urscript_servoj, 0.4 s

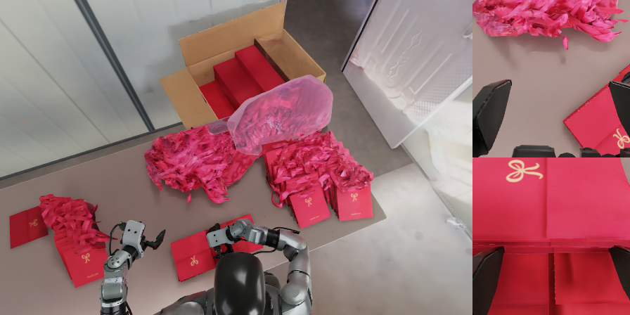R joints -69 -22 60 -4 25 37 48, 188 112 28, -25 70 -67, 94 34 -1, 82. L joints 63 77 101 -20 -89 59 -31, 218 292 208, 74 -27 -62, -32 -95 3, 82. Camera 48 14 1059, 44 0 -90, -1 -100 -1
servoj([-1.2103, -0.3824, 1.0501, -0.0714, 0.4408, 0.6448, 0.8453]) # right
rq_move(0) # right
servoj([1.0911, 1.3441, 1.7652, -0.3441, -1.5467, 1.0331, -0.5409]) # left
rq_move(0) # left

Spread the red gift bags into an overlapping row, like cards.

servoj([-1.2209, -0.3037, 1.0583, -0.0315, 0.4406, 0.6675, 0.8096]) # right
